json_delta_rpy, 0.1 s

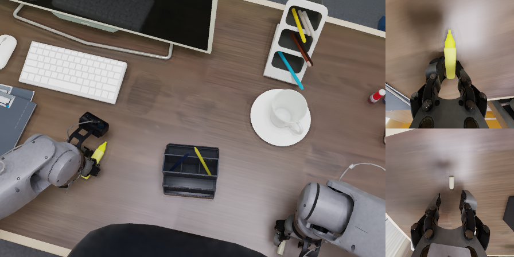R 245 -230 62, -26 2 -97, 10 99 0, 47. L 310 304 14, 17 -5 -98, -27 -96 0, 23. Camera 190 -4 1034, 27 7 -96, 25 -97 0

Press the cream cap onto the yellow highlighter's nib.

{"right": {"position": {"x": -0.8, "y": 0.7, "z": -7.0}}, "left": {"grip": 0.00}}
